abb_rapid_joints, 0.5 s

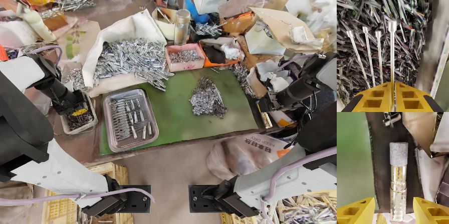R joints -37 111 83 -56 -1 -41, 311 -392 59, 9 -3 -100, 8 -100 3, 41. L joints 32 114 81 -57 1 2, 311 360 36, 1 -1 -100, 50 -87 1, 2. Camera 56 7 550, 44 0 -90, 0 -100 0
T_ROB_R: MoveAbsJ [-36.6,111.3,82.9,-56.5,-1.4,-40.8], vmax, fine, tool0;
T_ROB_R: g_MoveTo 40.6;
T_ROB_L: MoveAbsJ [31.7,113.6,80.6,-57.0,1.2,1.9], vmax, fine, tool0;
T_ROB_L: g_MoveTo 2.2;

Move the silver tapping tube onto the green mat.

T_ROB_R: MoveAbsJ [-37.3,112.3,82.5,-55.9,0.1,-41.1], vmax, fine, tool0;
T_ROB_R: g_MoveTo 41.4;
T_ROB_L: MoveAbsJ [32.3,113.5,78.6,-56.2,0.5,2.9], vmax, fine, tool0;
T_ROB_L: g_MoveTo 0.1;
